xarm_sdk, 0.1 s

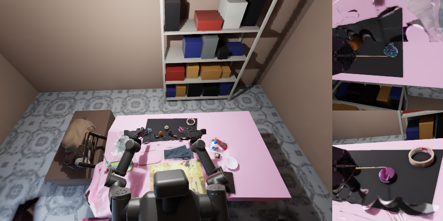R 634 -168 189, 63 25 -73, -75 -3 -66, 2. L 630 186 213, 57 -25 -78, 80 -3 60, 2. Camera -64 6 1385, 62 -1 -78, -3 -100 -2
right.set_servo_cartesian([633.6, -167.9, 189.4, -138.1, 10.0, -79.1])
right.set_gripper_position(14)
left.set_servo_cartesian([630.0, 185.8, 212.5, 142.7, 10.6, 79.8])
left.set_gripper_position(14)

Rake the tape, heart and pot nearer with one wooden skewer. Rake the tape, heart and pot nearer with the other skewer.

right.set_servo_cartesian([635.5, -170.5, 190.2, -138.2, 9.9, -79.4])
right.set_gripper_position(0)
left.set_servo_cartesian([631.9, 186.7, 210.5, 143.0, 10.5, 80.0])
left.set_gripper_position(0)
